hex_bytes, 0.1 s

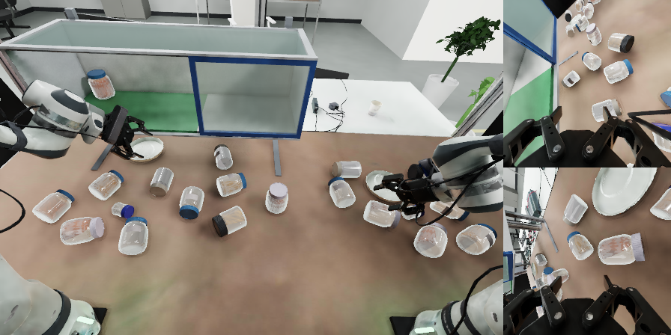R 476 651 514, -50 79 36, 64 61 -46, 88. L -374 583 687, 59 76 27, -22 47 -85, 87. Camera 822, 2 71 71, 100 -3 0

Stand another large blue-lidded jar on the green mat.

8368587F37AB82D8E100087A85E86677F7EF8AD012
